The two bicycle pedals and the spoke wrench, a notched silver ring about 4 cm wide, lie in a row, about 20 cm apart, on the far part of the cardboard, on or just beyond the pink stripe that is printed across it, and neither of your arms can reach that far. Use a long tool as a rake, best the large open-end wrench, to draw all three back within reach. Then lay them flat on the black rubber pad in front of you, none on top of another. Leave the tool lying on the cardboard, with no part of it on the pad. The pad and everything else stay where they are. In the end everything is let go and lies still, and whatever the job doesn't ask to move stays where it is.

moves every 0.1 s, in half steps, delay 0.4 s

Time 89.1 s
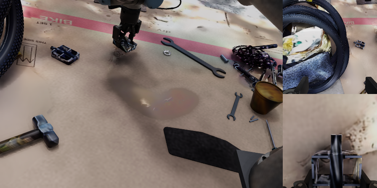C541 R515665511500600500569500573069 L381494410502588547600500496087

R505472481502510500490
R504474482501510502490
R502476482500510500490
R500482492500506500490
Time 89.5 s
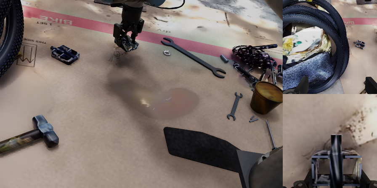C541 R517661507501600499574500567069 L381494410502588547600500496087

R498488500
R497494503
R498496501
R498496501
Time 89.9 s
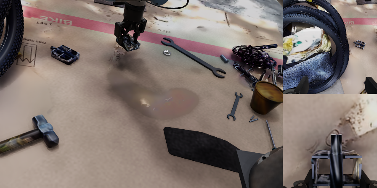C541 R518658503501600499578500562069 L381494410502588547600500496087

R498496501
R497496503
R498496501
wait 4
R505502497500502500490
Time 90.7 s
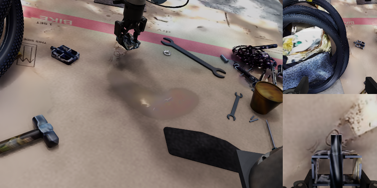C541 R517657503501600500578500563069 L381494410502588547600500496087

R522508493500504500490
R547516484502510500490
R574522474502516500490
R594526458500520500490
R613530447500524500490
R630532430500526500490
R641530414500530500490
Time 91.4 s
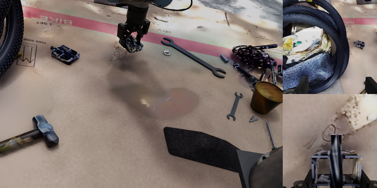C541 R524660500500600500581500559069 L381494410502588547600500496087

R648524397500532500490
R649518381500534500490
R649510367502536500490
R644502353500536500490
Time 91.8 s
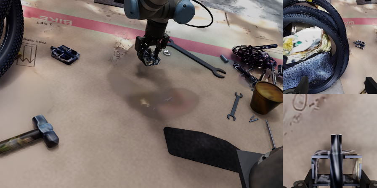C541 R547665488500600500589500545069 L381494410502588547600500496087

R638494343500536500490
R627486337500534500490
R614478338502534500490
R600470339500532500490
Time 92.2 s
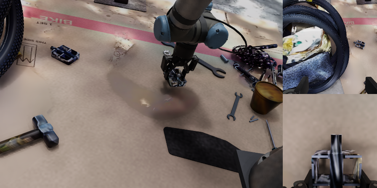C541 R574668464500600500597500524069 L381494410502588547600500496087

R585466347500530500490
R570464360500526500490
R556464377500522500490
R542468399500518500490
